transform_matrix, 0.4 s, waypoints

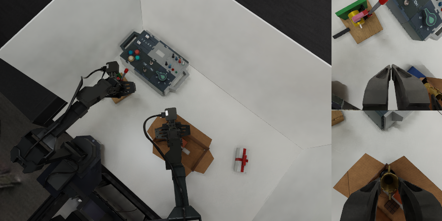R 361 47 184, 35 34 -87, 72 -69 2, 27. L 331 295 253, 26 0 -97, 68 -71 18, 0. Camera 205 -39 1269, 17 13 -98, 64 -77 1
right matrix: 0.594 0.725 0.349 0.361 0.641 -0.689 0.339 0.047 0.486 0.022 -0.874 0.184; gripper: 0.027
left matrix: 0.684 0.682 0.258 0.331 0.706 -0.708 0.000 0.295 0.182 0.182 -0.966 0.253; gripper: 0.000

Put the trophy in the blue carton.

right matrix: 0.600 0.732 0.323 0.355 0.655 -0.681 0.327 0.046 0.460 0.016 -0.888 0.135; gripper: 0.017
left matrix: 0.684 0.682 0.258 0.331 0.706 -0.708 0.001 0.294 0.184 0.182 -0.966 0.253
